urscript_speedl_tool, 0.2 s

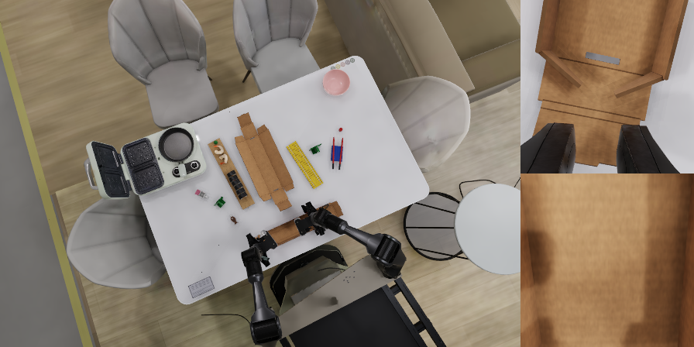R 226 1483 -2, -7 100 -4, -42 1 91, 80. L -8 1428 -111, 18 98 9, 54 -2 -84, 19. Camera 1497, -1 99 15, 100 1 0

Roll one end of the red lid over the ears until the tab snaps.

speedl(in_tool([0.000, 0.000, 0.000, 0.00, 0.00, 0.00]), a=5) # right
rq_move(14) # right
speedl(in_tool([-0.026, -0.009, -0.014, 0.10, -0.11, -0.65]), a=5) # left
rq_move(213) # left
